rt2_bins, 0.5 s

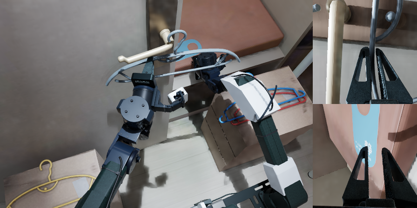R 637 -320 129, 84 -8 -54, -54 4 -84, 17. L 439 -44 544, 86 -52 2, -5 -12 -99, 7. Camera 78 87 1119, 39 -16 -91, -38 -93 0

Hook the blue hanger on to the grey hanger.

0 84 105 139 121 179 132 212 135 135 115 128 128 128 255
